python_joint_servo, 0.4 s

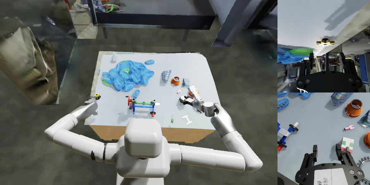R joints 35 102 -44 -117 86 27 13, 438 -322 236, 66 38 -65, 50 -87 0, 40. L joints -80 71 111 -92 73 -9 -28, 528 431 60, 70 12 -71, -17 98 0, 57. Camera -122 19 1243, 51 1 -86, 3 -100 1
right.servo_j([0.604, 1.779, -0.774, -2.036, 1.504, 0.468, 0.221])
right.gripper.move(0.040)
left.servo_j([-1.391, 1.245, 1.940, -1.607, 1.272, -0.150, -0.481])
left.gripper.move(0.057)

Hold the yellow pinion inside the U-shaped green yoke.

left.servo_j([-1.376, 1.212, 1.945, -1.563, 1.274, -0.136, -0.469])
